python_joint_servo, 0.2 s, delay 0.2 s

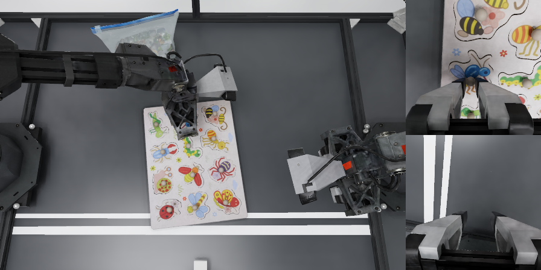R joints 9 -19 49 1 63 -1, -40 -264 103, 0 -1 -100, 98 18 0, 31. L joints 16 28 5 0 58 1, 124 45 21, -1 2 -100, -97 -26 0, 11. Camera -130 -13 704, 29 1 -96, 0 -100 -1
right.servo_j([0.156, -0.338, 0.861, 0.013, 1.099, -0.013])
right.gripper.move(0.031)
left.servo_j([0.287, 0.493, 0.092, -0.004, 1.007, 0.024])
left.gripper.move(0.011)

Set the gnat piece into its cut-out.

left.servo_j([0.290, 0.473, 0.062, -0.005, 1.025, 0.028])
left.gripper.move(0.026)
